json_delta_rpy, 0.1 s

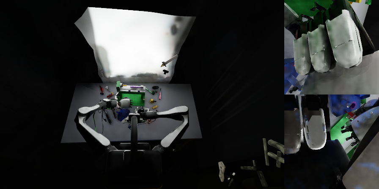R 261 79 106, 10 96 -27, -38 29 88, 96, tips 33 137 69, 38 12 79, 26 76 4, 40 74 -8, 53 73 -26. L 483 101 26, 12 -2 -99, -4 -100 1, 18, tips 37 -95 69, 36 -50 71, 20 -73 12, 33 -72 -2, 47 -71 -16. Camera -172 -18 1301, 51 -3 -86, -1 -100 2

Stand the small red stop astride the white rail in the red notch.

{"left": {"position": {"x": -0.9, "y": 1.7, "z": 8.5}, "rotation": {"roll": 0.1, "pitch": 0.0, "yaw": 0.0}, "grip": 0.27}}
